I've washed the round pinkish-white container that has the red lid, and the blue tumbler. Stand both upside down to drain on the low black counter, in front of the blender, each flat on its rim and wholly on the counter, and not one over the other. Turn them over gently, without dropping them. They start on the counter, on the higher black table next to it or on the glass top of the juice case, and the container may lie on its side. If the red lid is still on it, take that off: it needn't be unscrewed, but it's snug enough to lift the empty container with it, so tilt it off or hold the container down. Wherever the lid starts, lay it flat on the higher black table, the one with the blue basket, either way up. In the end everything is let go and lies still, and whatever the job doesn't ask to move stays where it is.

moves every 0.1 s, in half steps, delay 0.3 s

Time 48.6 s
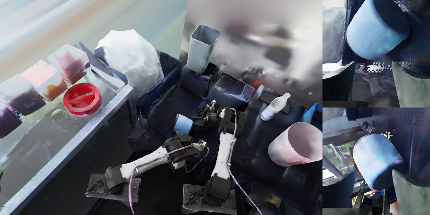C559 R557775395412533534530594485067 L537776369510523597540588475068

L495504498
hold
hold
hold
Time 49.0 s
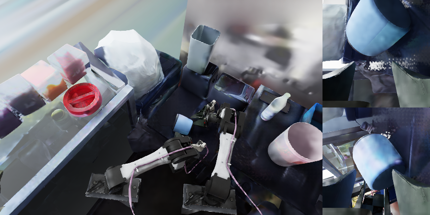C559 R557776395412534534530594485067 L535777368508523597539589476068

hold
hold
hold
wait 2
R494504516504500498500 L500506511496498486500
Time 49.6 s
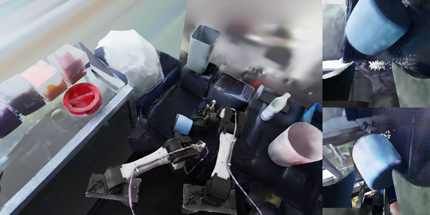C559 R557776395412534534530594485067 L535777368508523597538589475068

R489506534507498497500 L498510521490496474500
R480508539509498496500 L498516529485496461500
R469506538508498494500 L499514538483494453500
R458504529506498495505 L504506544483492446505
R453504521505498496505 L516498545484492444505
R458512495 L529492546490494454500
